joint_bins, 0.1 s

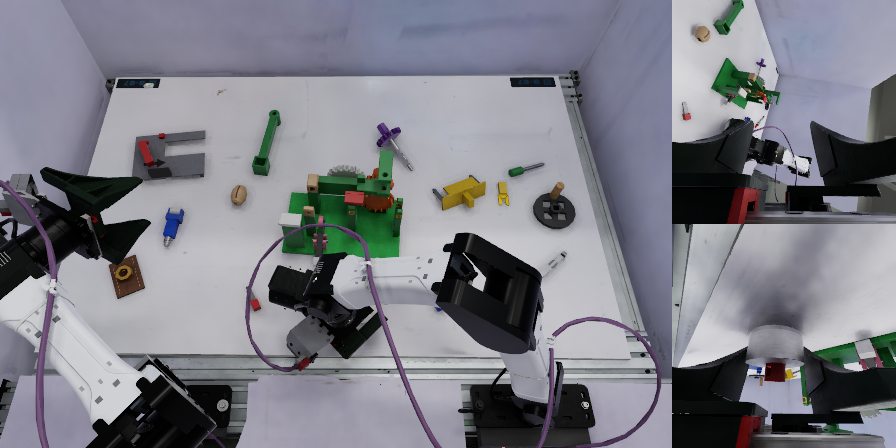R joints 70 115 75 -53 13 -63, 178 -21 26, 17 -13 -98, 73 68 4, 72. L joints 49 53 60 -58 70 -40, 229 309 327, 84 -46 -28, 24 -15 96, 83. Camera -155 3 955, 48 2 -88, 0 -100 -2

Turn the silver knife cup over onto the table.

128 128 128 128 128 128 94 128 128 128 128 128 128 255
